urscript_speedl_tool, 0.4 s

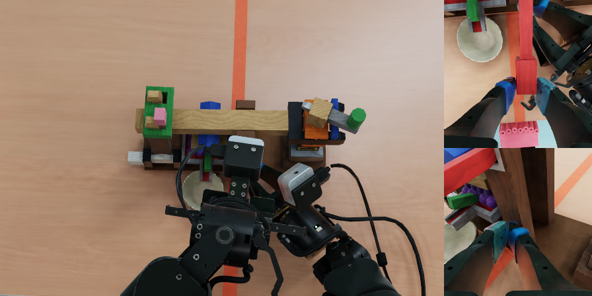R 38 865 231, -63 18 75, 77 21 60, 0. L 23 808 156, 9 95 31, 99 -4 -17, 16. Camera 914, 0 96 29, 100 0 0

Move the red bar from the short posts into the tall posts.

speedl(in_tool([0.001, 0.000, 0.001, 0.00, 0.00, 0.00]), a=5) # right
rq_move(255) # right
speedl(in_tool([-0.015, -0.009, -0.011, -0.11, -0.02, 0.11]), a=5) # left
rq_move(228) # left
